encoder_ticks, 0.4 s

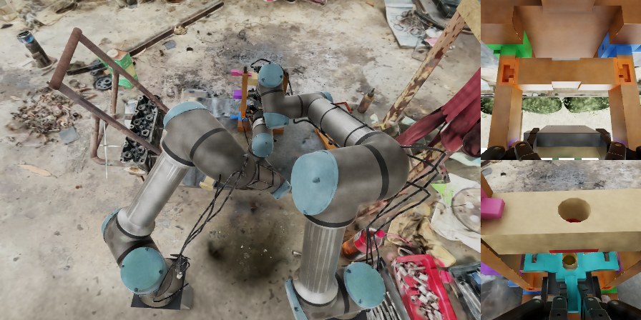R joints 105 -66 93 -146 -98 -165, 691 -21 201, 51 0 -86, -3 -100 -1, 14. L joints 41 -46 104 -214 -44 -17, 716 -21 156, 96 -1 -28, 1 100 0, 67. Camera -135 47 1015, 54 1 -84, 6 -100 2
3239,1292,3102,382,937,169,14,2513,1526,3226,-385,1546,1851,67

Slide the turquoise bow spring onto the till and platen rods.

3238,1298,3094,384,938,167,0,2513,1526,3226,-385,1546,1851,27
